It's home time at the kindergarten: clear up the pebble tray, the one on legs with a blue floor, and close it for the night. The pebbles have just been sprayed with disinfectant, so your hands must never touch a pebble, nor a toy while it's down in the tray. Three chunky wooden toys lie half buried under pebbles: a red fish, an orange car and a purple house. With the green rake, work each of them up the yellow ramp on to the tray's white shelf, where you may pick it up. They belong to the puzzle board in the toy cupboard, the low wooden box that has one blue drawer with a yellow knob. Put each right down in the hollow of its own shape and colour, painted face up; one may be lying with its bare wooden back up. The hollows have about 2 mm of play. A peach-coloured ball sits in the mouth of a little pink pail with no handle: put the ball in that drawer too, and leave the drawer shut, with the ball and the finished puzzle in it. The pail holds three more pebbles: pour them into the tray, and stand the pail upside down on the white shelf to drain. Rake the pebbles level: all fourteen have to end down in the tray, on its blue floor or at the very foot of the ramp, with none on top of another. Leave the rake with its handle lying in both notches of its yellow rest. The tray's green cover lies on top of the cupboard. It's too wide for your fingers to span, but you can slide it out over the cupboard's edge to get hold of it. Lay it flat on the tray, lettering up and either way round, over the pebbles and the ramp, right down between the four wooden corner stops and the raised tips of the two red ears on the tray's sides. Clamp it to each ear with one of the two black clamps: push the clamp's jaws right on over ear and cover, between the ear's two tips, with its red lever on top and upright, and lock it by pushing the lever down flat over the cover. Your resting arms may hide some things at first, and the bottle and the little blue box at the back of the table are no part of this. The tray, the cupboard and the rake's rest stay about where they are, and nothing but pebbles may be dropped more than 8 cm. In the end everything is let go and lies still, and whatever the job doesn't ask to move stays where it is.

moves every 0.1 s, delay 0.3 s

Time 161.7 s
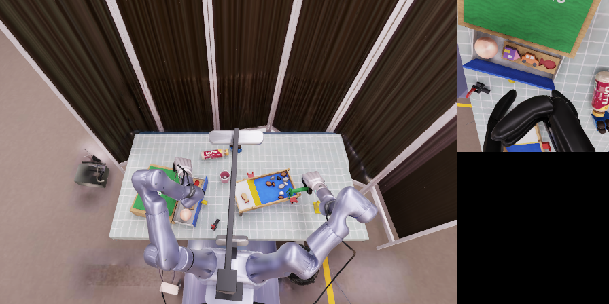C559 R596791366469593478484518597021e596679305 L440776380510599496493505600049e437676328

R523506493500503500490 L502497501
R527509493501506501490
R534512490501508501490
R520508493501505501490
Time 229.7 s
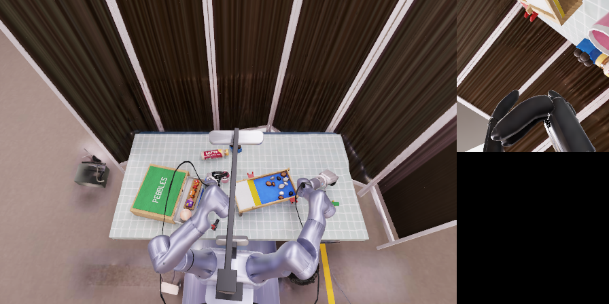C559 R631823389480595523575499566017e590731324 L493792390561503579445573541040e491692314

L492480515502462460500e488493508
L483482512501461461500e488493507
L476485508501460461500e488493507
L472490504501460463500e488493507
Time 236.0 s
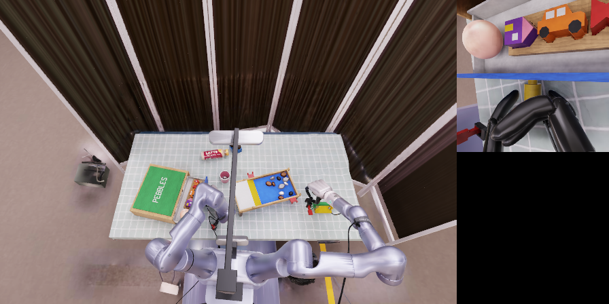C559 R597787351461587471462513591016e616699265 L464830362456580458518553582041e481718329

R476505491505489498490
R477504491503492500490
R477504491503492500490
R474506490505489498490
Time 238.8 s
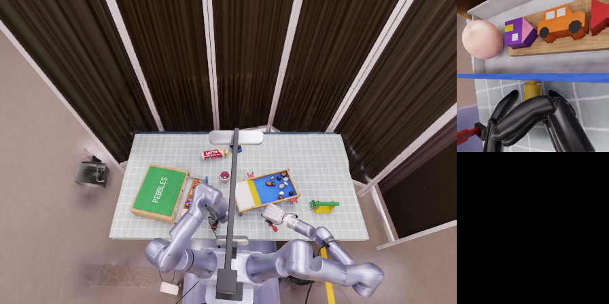C559 R550813333483595473414499551017e613736258 L464830362456579458518553583041e480718330

R502502501
hold
hold
R502501500
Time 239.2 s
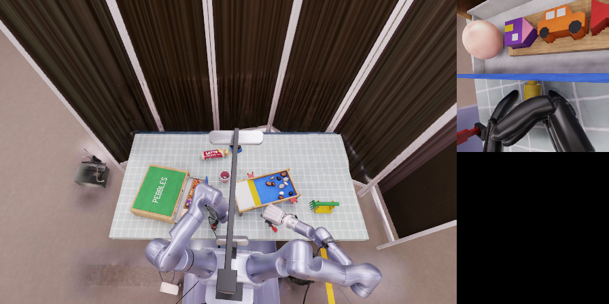C559 R550816333483595473414499551017e612738258 L464830362456579458518553583041e480718330

R502501500
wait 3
L500500500501500500481
L500500500501500500481
L499500500500500501491
hold
hold
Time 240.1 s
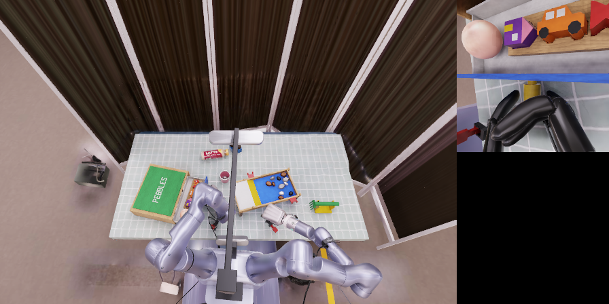C559 R550816333484595473414499551017e612738258 L464829362456580459518553583032e480718330

hold
hold
L500500499500500500492
L500500500500500500492
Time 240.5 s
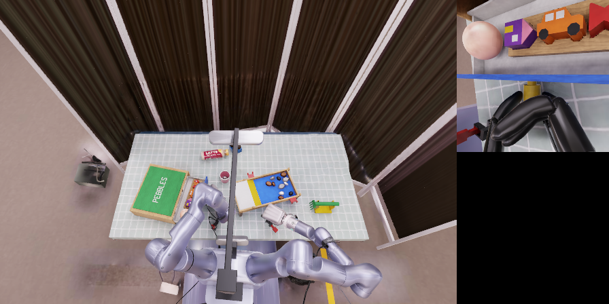C559 R550816333484595473414499551017e612738258 L464829362456580459518553583026e480718330

hold
hold
hold
hold
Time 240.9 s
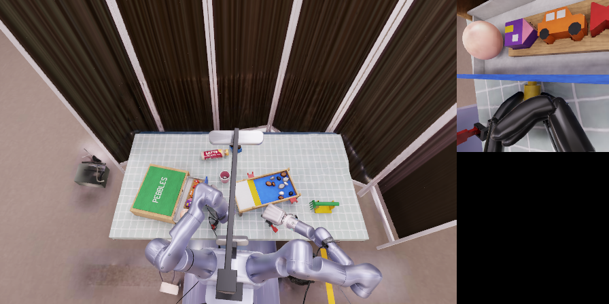C559 R550816333484595473414499551017e612738258 L464829362456580459518553583023e481718330

L500500500500500500482
L500500500500500500482
L500500500500500500482
hold
hold
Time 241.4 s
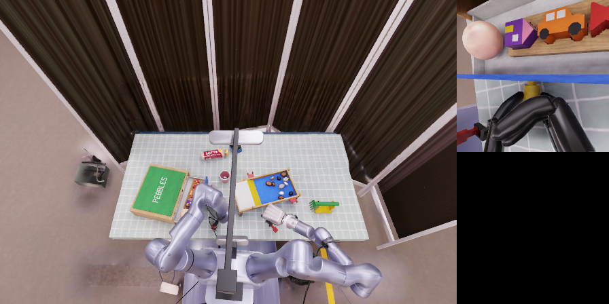C559 R550816333484595473414499551017e612738258 L464829362456580459518553583023e480718330

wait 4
R503502501500505500490 L495500501
R506504502500511500490 L489500502
R506504502500513500490 L484500503
R505504502500513500490 L483500503
R505504502500513501490 L482500503
R505504502500513501490 L480500504
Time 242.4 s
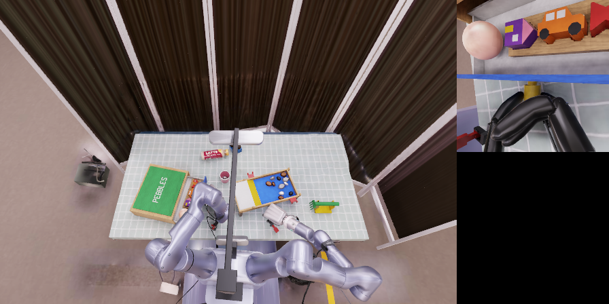C559 R552817334482595475419500559017e611738255 L461829363456580459518553583023e479718331

R504504501500510501490 L479500504
R502505501500507501490 L479500504
R500506501500503501490 L480500504
R499506501 L480500504
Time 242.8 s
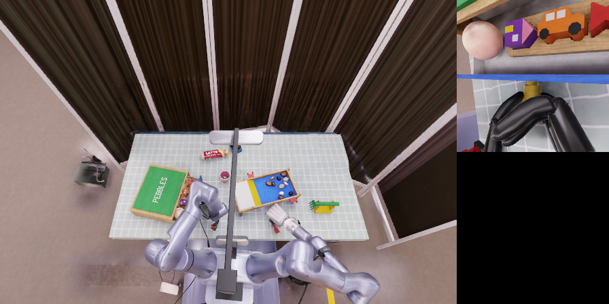C559 R555819334478595479431500572017e609740250 L454829364456580459518553583023e476717333

R499506500 L480500504
R499506501 L480500504
R499504501 L483500503
L485500503
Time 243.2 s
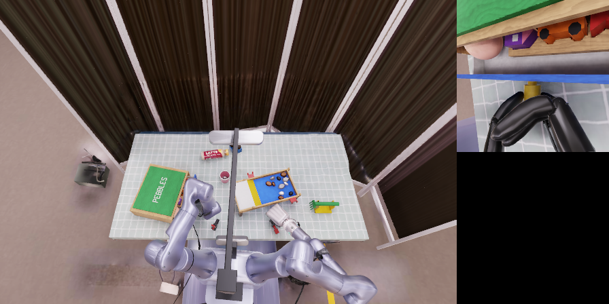C559 R556822334477595479434500575017e607743248 L446829366456580459518553583023e471717335

R499499500500500500514 L487500503
L488500502
R499499500500500500508 L493500501
L497500500
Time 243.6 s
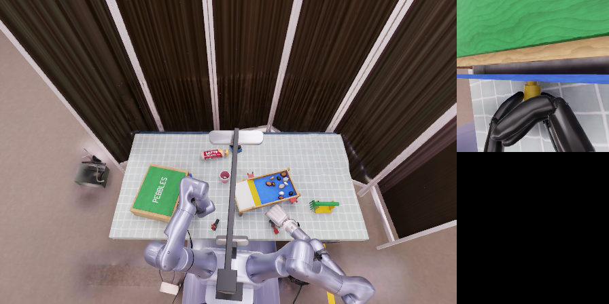C559 R556823334477595479434500575017e606744248 L440829367456580459518553583023e467717337

L499500500
hold
hold
R499500501500500500515
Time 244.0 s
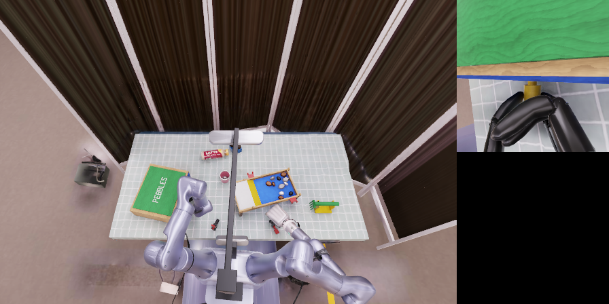C559 R556823334477595480434500575020e606744248 L437829368456580459518553583023e465716338

R499500501500500500515
R499500500500500500509
hold
hold
hold
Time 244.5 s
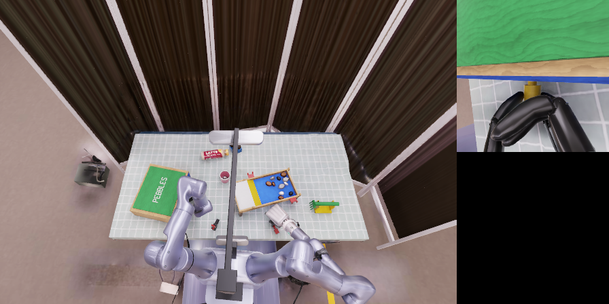C559 R555823335477595480434500575031e606744249 L437829368456580459518553583023e465716338

R500500500500500500515
R500500500500500500515
R500500500500500500509
hold
hold
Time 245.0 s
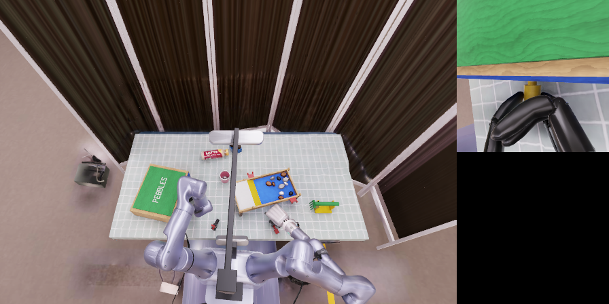C559 R555823335477595480434500575040e606744249 L437829368456580459518553583023e465716338

hold
R500488500
R500477500
R501483500
R502486500
R501483500
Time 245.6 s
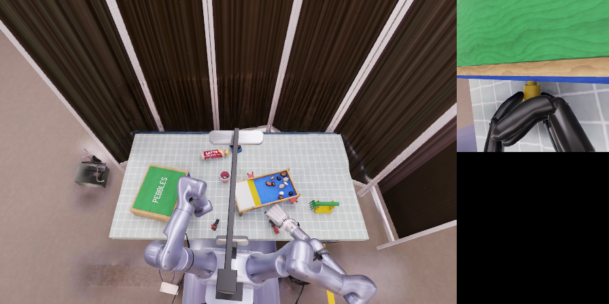C559 R555820334476595480434500575043e608741249 L437829368456580459518553583023e465716338

R500482500
R501491500
R500493500
R500491500
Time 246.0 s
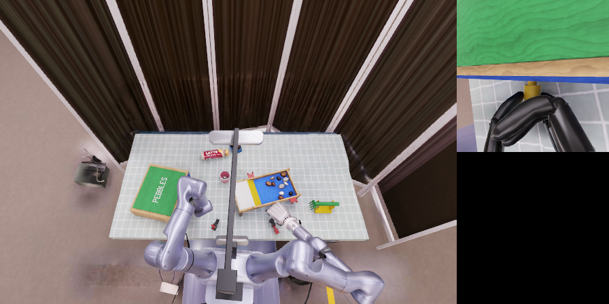C559 R555813335477595480434500575043e611734251 L437829368456580459518553583023e465716338

R500491500
R501492500
R500492501
R500492501
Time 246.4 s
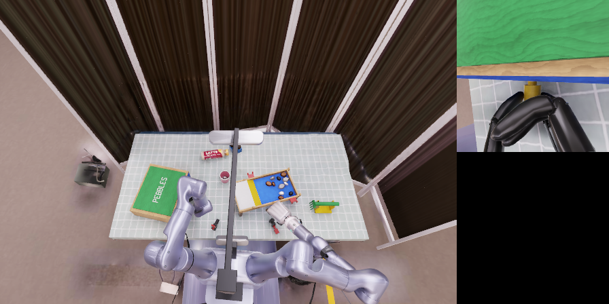C559 R555809334477595479434500575043e613730252 L437829368456580459518553583023e465716338

R500492501
R501495501
hold
hold
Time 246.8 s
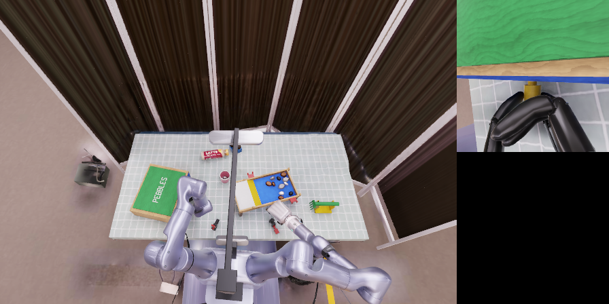C559 R555806334477595479434500575043e614727253 L437829368456580459518553583023e465716338

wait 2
L498500500
L497500501
L496500501
L496500501
L496500500
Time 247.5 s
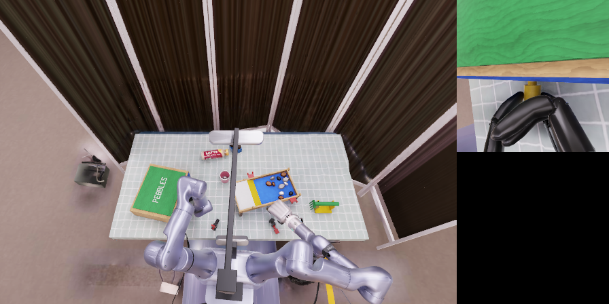C559 R555805335477595480434500575043e614726254 L437829368456580459518553583023e465716338

L500500500
hold
L500499500
hold
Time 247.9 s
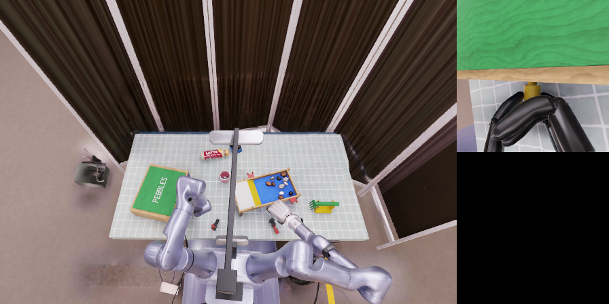C559 R555805335477595480434500575043e614726254 L436829368456580459518553583023e464716338

L500499500500500500524
L500499500500500500524
L500500500500500500516
L500500500500500500505
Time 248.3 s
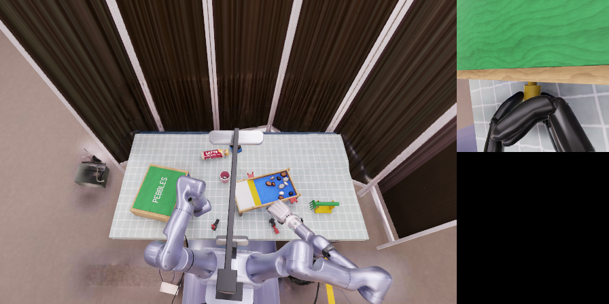C559 R555805335477595480434500575043e614726254 L436829368456580459518553583023e465716338

hold
hold
hold
hold
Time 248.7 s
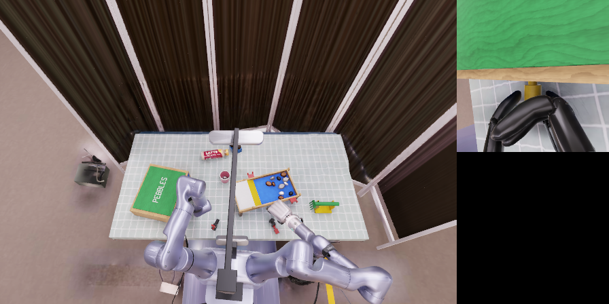C559 R555805335477595480434500575043e615726256 L436829368456579459518553583034e465716338

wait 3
R503498514498503498500 L504492504
R507496529497506496500 L508485509501499499500
R510494537497507493500 L510481512501499497500
R506496523498504495500 L507488507
R506496523498504495500 L506494506501498496511
R508496529496506495500 L508496505501497493511
R511493537497507493500 L509495507502496491506
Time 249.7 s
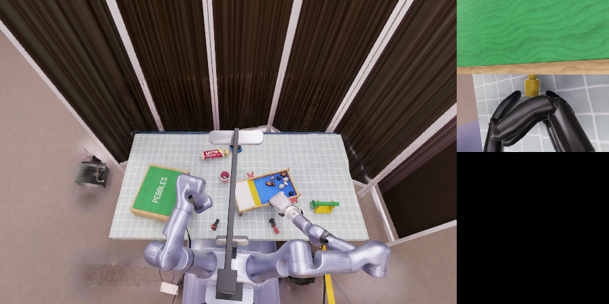C559 R558804345480595477441507580043e618719274 L439824371457580459518552583035e465711338

R507495524499504495500 L505497505501498494500
R510494521500505497500 L505498504501498494513
R516493524499507497500 L508499505502496491513
R519490528500507495500 L508498507502496490508
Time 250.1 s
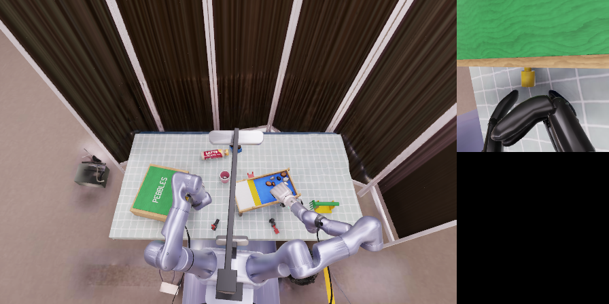C559 R561802356484595474448514584043e615711292 L442822374466585459520549585042e461707339

R521488524501507496500 L508499506502496489514
R525486522502507497500 L508500506502495488513
R526487520502507498500 L507500506502495490508
R526486516503506499500 L507500506502496490513
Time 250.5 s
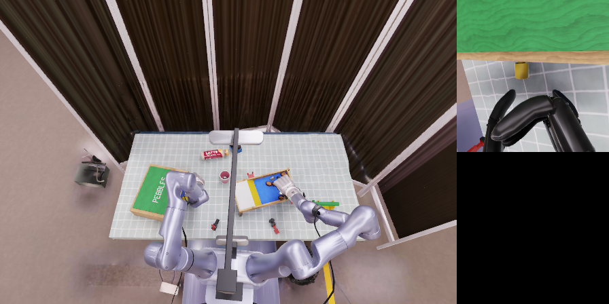C559 R567799365486596475456517588043e612704299 L445821376479589460521544587053e455705340

R529485514504506499500 L508500506502496489513
R533485513504507499500 L507500506502495489508
R533484511505507500500 L507500505503495489508
R532483510506506500500 L507501505503496489508
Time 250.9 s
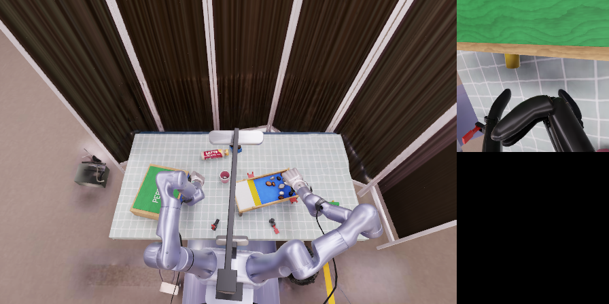C559 R578794372485597479466515593043e611699298 L448821378496592461522539590067e447704341

R533484509505506499500 L507500506502496489506
R522490506503504499500 L504500505501497493500
R523490506504504499500 L504500505502497493500
R527487507505504500500 L507500505502496490500
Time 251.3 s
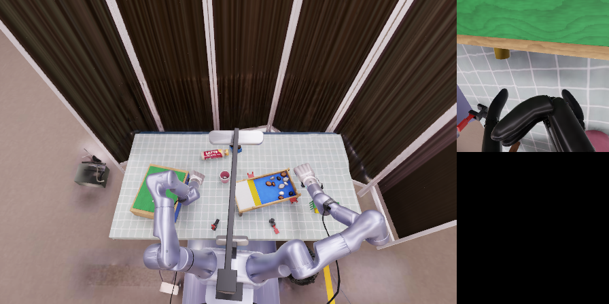C559 R591787377483598488475508596043e612697292 L451822380514592464521532592074e438706341

R534484509505506500500 L506500506503496490500
R522490505503504500500 L504500505502497493500
R509496502 L506500506502496490500
L510500508503494485500
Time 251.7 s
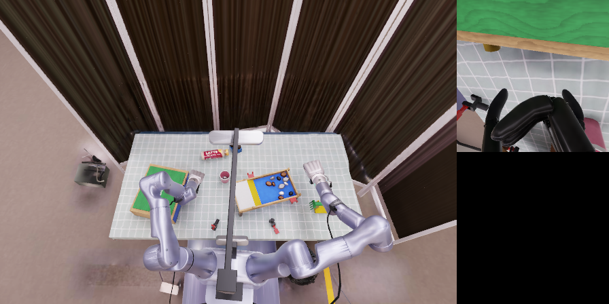C559 R601782380483598495481502598043e614696288 L454822382527591467520528594074e431708340

L509500509504493484500
L510501509504493484500
L511502509504493483500
L512502508503493483500
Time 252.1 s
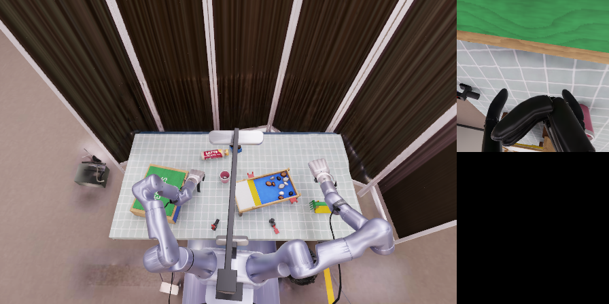C559 R605780380483598497484500599043e614696286 L457822384545585473517521596074e422712338

L512502507503493484500
L512502507504493484500
L512502507504493483500
L511502508504494483500
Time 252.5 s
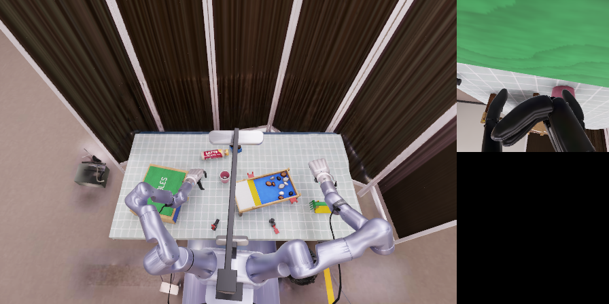C559 R605780380483598497484500599043e614696286 L463822389569571485510512599075e412724332

L511502508503494483500
L512503507503493484500
L512502507504493484500
L513502507504493483500
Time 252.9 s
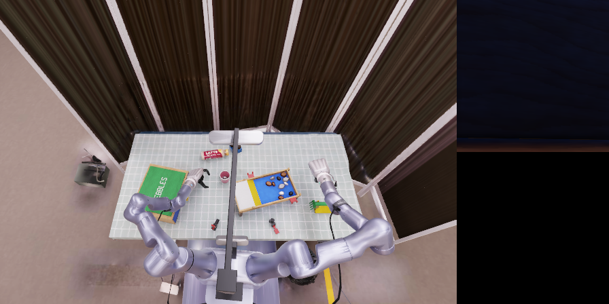C559 R605780380483598497484500599044e614696286 L467823392584554494503506600075e407735326

L510502507503494485500
L510503505503496488500
L507502504503496491500
L504502501501498495500
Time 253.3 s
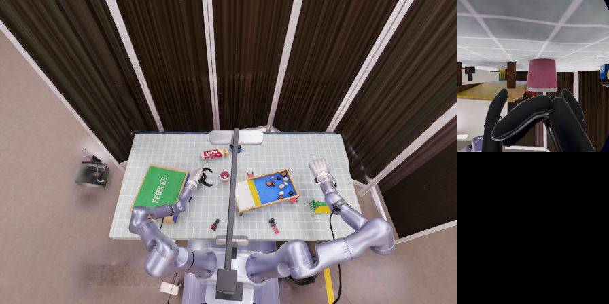C559 R605780380483598497484500599044e614696286 L472823395594532506493502600075e407748318

L504500503501498495500
L504500505502497493500
L507501503502497492500
L506502503502497493500
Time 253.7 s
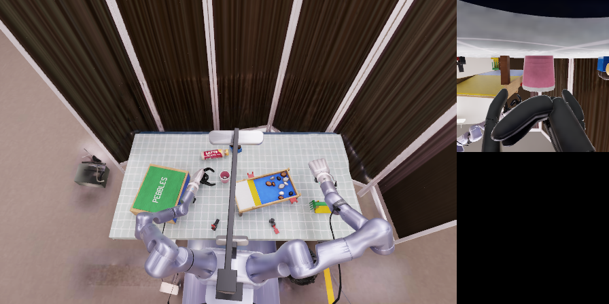C559 R605780380483598497484500599044e614696286 L474824397597520511488501599075e410755314

L504501502502498496500
L502500500
hold
hold
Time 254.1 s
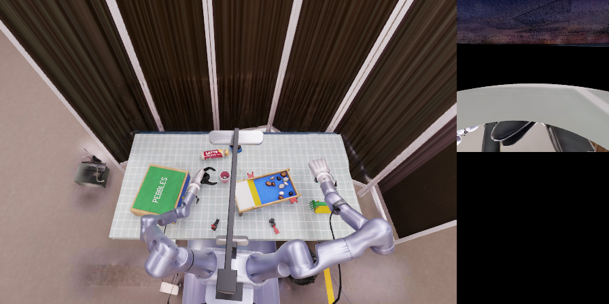C559 R605780380483598497484500599044e614696286 L476824398598510516484500599075e413758313

hold
L510503502
L519506504
L517504502
L513503502
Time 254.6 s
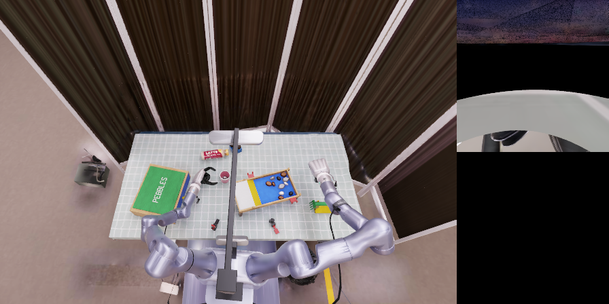C559 R605780380483598497484500599044e614696286 L477824398598509516484499599075e414759313

L511503504
L515503502
L512503502
L506501502e506497507
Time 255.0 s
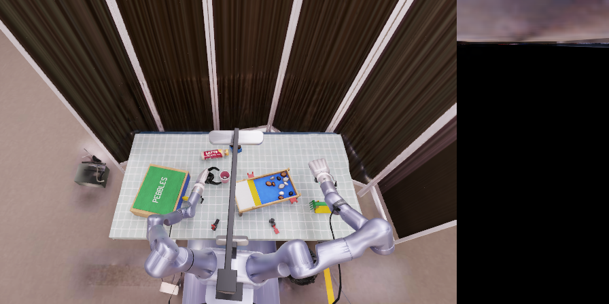C559 R605780380483598497484500599044e614696286 L483826399598509516484499599075e419761315

L505500501e505496507
L505502501
L506502502
L508502501
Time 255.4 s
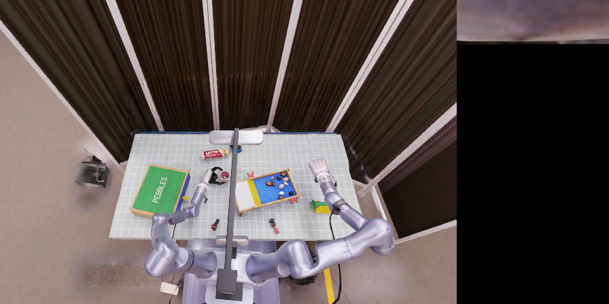C559 R605780380483598497484500599044e614696286 L487827400598509516484500599075e423762316

L507502501
L504501501
L502500500
L501500500499500500460
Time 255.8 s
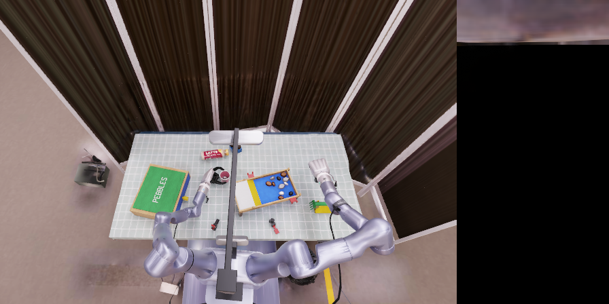C559 R605780380483598497484500599044e614696286 L489827401598509516484499599075e426762317

L500500500499500500460
L500500501500500499468
L499500501500500500470
L500500500500500501470
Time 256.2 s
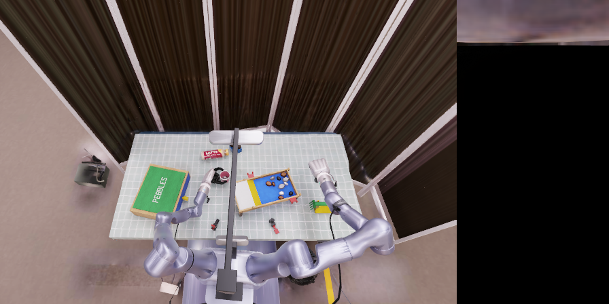C559 R605780380483598497484500599044e614696286 L490828400598509516484500599059e427762317

L501499500500500500470
L499500501
hold
hold
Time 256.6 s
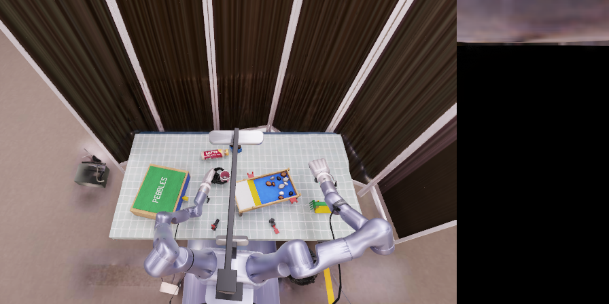C559 R605780380483598497484500599044e614696286 L490828400598509516484500599060e427762317

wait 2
L500485500
L500470500
L496466503
L497467503501499500490
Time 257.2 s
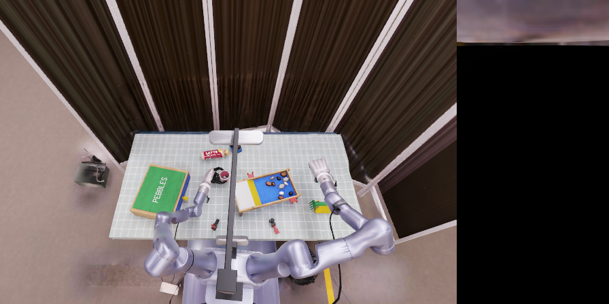C559 R605780380483598497484500599044e614696286 L491827400598510516484500599060e426761318

L504466500501502502490
L503474501e490480512
L509478499502504504490e496479515
L516479495503508508490
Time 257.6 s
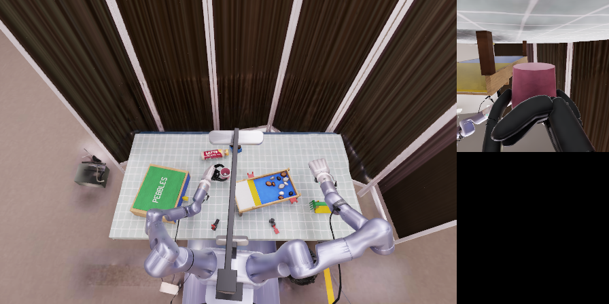C559 R605780380483598497484500599044e614696286 L492814400598511514486499599060e418756320

L525476494504511510490
L526480494505512512490
L530482492505514512490
L530484492505514512490
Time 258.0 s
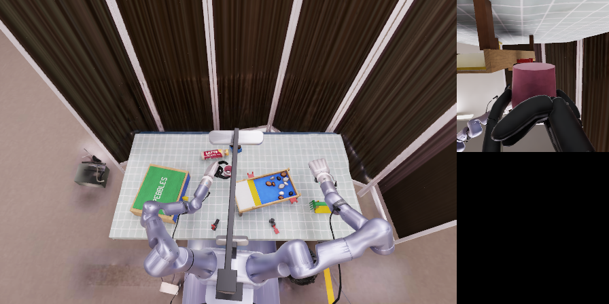C559 R605780380483598497484500599044e614696286 L497805398598519506495494600060e416747326

L528486492505513513490
L528487491505514513490
L526489492505514512490
L525491492505514512490
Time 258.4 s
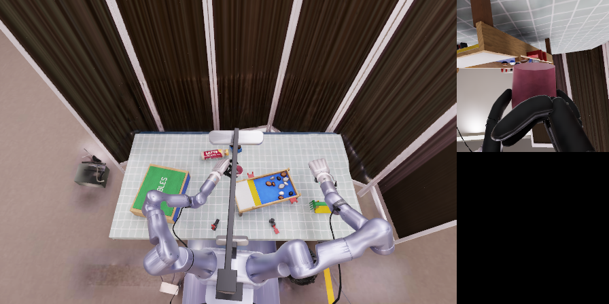C559 R605780380483598497484500599044e614696286 L509798395592537490516488598060e421737333

L523494492505514513490
L522495493505514513490
L521498492505514512490
L521499492505514512490
